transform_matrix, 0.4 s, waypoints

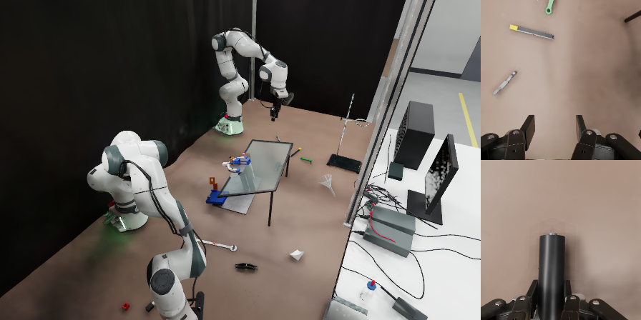R 571 -833 35, 3 3 -100, 49 -87 -1, 32. L 382 394 287, -4 0 -100, 3 -100 0, 52. Camera 954 -1103 1122, -39 70 -60, 88 48 0
right matrix: 0.871 0.491 0.032 0.571 0.490 -0.871 0.025 -0.833 0.040 -0.007 -0.999 0.035; gripper: 0.032
left matrix: 0.999 0.027 -0.038 0.382 0.027 -1.000 0.002 0.394 -0.038 -0.003 -0.999 0.287; gripper: 0.052

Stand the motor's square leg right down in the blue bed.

right matrix: 0.834 0.549 0.053 0.566 0.547 -0.836 0.044 -0.812 0.068 -0.008 -0.998 0.086; gripper: 0.000
left matrix: 0.999 0.011 -0.050 0.382 0.005 -0.992 -0.123 0.330 -0.051 0.123 -0.991 0.310; gripper: 0.065
